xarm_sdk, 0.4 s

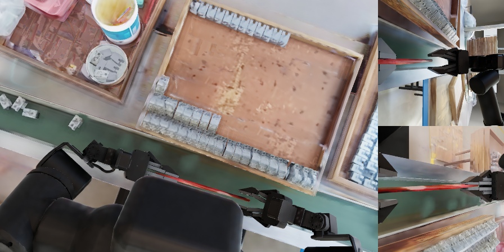R 148 -142 81, -2 81 -58, 100 2 -1, 31. L 142 54 93, 2 -97 -25, -100 -2 0, 7. Camera 123 0 1109, 16 5 -99, 32 -95 0
right.set_servo_cartesian([147.7, -142.2, 81.0, -179.3, -54.4, 90.4])
right.set_gripper_position(246)
left.set_servo_cartesian([141.7, 54.2, 92.5, -179.2, -75.5, -89.7])
left.set_gripper_position(56)

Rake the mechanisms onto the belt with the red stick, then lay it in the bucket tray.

right.set_servo_cartesian([147.6, -167.4, 96.7, -179.1, -54.4, 89.9])
right.set_gripper_position(254)
left.set_servo_cartesian([141.7, 54.2, 92.5, -179.1, -75.6, -89.6])
left.set_gripper_position(0)
